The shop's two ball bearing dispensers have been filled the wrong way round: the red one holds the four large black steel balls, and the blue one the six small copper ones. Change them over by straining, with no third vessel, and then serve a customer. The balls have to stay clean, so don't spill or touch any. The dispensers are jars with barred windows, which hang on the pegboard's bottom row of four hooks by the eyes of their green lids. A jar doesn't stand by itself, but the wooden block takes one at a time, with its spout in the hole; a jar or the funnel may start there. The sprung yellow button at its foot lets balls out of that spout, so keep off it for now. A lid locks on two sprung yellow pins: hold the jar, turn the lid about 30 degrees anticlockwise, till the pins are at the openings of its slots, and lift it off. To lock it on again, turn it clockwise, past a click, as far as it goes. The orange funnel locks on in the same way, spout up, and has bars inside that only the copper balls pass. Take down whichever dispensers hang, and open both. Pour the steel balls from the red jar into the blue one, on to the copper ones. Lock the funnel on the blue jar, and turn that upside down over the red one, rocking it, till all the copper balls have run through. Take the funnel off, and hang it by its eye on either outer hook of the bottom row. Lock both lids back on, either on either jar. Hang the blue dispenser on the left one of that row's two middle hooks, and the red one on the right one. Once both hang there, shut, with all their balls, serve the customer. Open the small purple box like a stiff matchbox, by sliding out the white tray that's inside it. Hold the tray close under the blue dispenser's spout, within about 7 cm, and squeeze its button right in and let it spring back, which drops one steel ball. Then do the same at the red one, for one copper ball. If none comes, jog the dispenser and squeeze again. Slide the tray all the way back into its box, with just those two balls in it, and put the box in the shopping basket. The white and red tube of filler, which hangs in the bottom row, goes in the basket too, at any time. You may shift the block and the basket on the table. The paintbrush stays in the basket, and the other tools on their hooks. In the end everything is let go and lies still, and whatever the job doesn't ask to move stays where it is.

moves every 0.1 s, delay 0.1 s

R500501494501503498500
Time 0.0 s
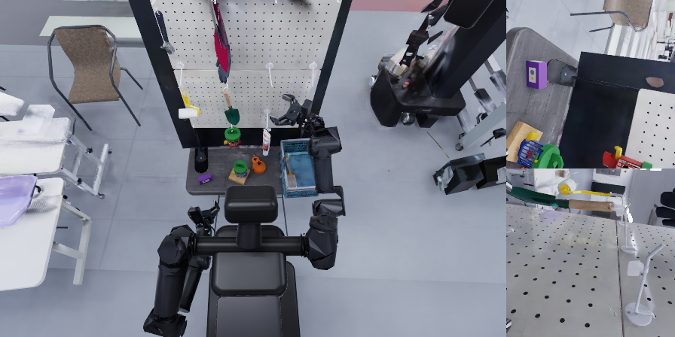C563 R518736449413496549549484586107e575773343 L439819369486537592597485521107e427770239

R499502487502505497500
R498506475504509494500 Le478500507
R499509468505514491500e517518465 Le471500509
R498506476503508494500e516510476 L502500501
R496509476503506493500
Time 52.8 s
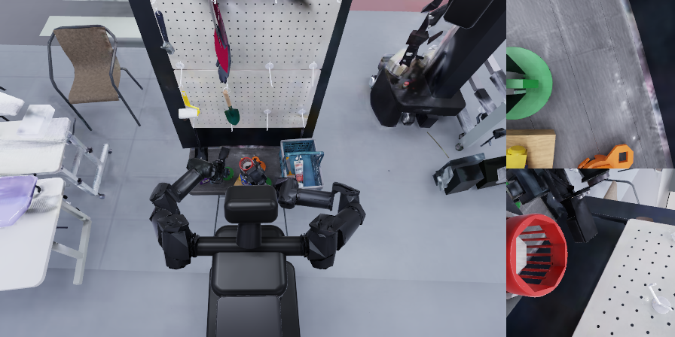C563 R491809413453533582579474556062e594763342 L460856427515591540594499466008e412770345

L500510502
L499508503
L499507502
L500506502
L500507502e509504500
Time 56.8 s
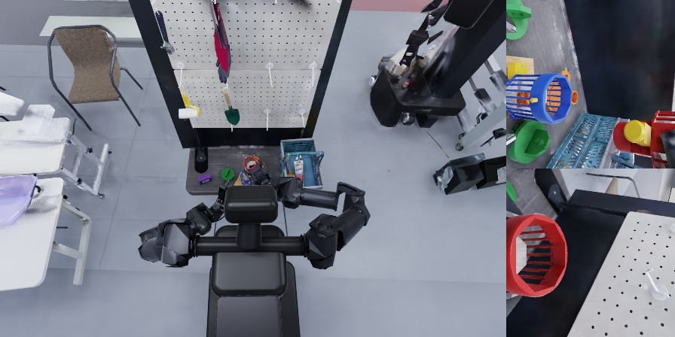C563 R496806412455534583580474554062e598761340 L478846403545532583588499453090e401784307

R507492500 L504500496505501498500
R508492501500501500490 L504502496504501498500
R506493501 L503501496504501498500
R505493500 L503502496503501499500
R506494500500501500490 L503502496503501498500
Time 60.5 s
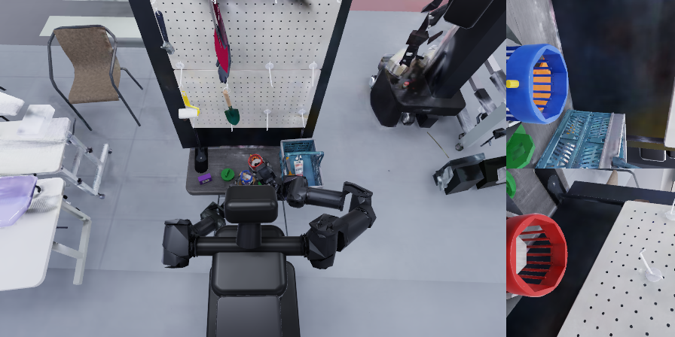C563 R502802413458534584581474552062e602757339 L490855417548518586587501451062e430792318

L500498501
L500499501501500499460
L500499501501500499460
L500499502500500500460
L501499502
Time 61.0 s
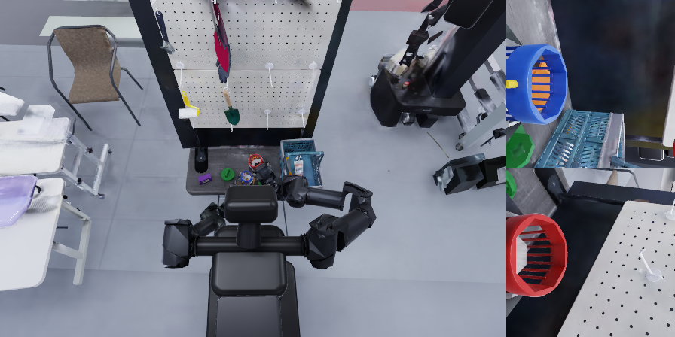C563 R502802413458534584581474552062e602757339 L490855417548517586587501451062e431792318

L500499502
L500499502
L500499502
L500499502
L500499502
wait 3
R500498502501499497490 L500494500
R500496504503497495490 L500489500
R498490507506494491490 L501479499
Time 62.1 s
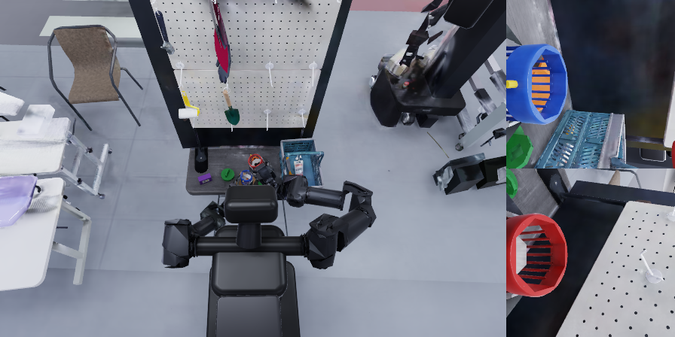C563 R502801414457533584579470553062e602756340 L490853418548518586587501451062e426791317

R499489510507492487490 L501472498
R499486512508492487490 L499465493501501500490
R499486512507493488490 L498464488502501501490
R499491508505495491490 L500473489
R499491508505495492490 L497474488502502501490
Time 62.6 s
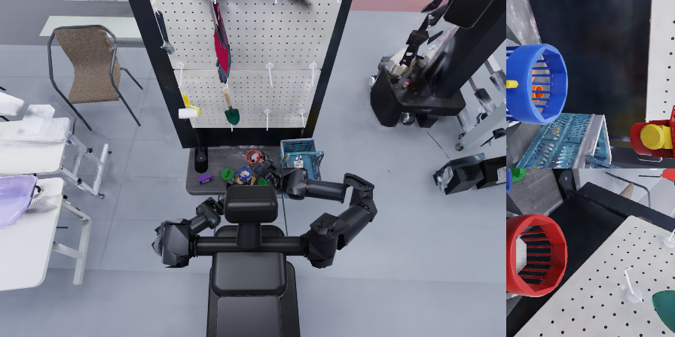C563 R501796418453533582565450557062e602750344 L488840416547518586587503452062e412788314

R499492507505494490490 L490471487502503503490
R499490508506494491490 L488469488503503504490
R498489508506493491490 L492467490503503504490
R499491509506493489490 L492465492504503505490
R500491509506495490490 L492467494504502505490
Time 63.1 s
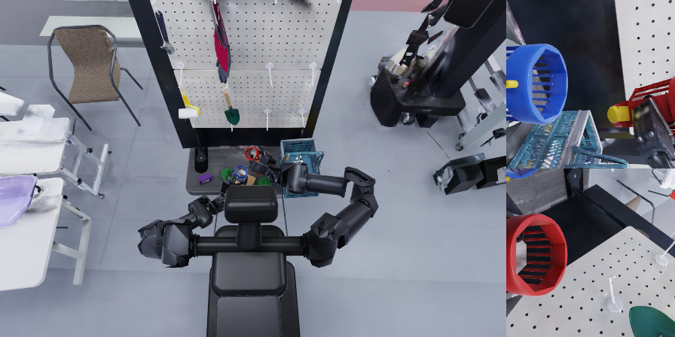C563 R500791422449534579548434558062e602745348 L483826411549518585585512448062e399781312

R500492508505496492490 L497469500504502505490
R499494506504496493490 L501473504504503505490
R500494506504496494490 L501475506504503504490
R501496505503497495490 L500480504503502504490e495495501
R502497505502498495490 L500484503503501503490e497497499
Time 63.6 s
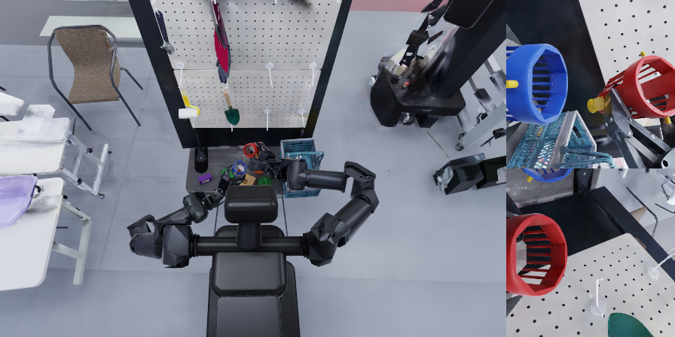C563 R499787424447534578534425556062e601740350 L482813411551519584581523446062e391775313

R502498504502499496490 L501488502502501502490
R501497505503498496490e500499501 L500494501
R500497505503497495490 L500495501
R501496506503497494490
R501495506504497494490
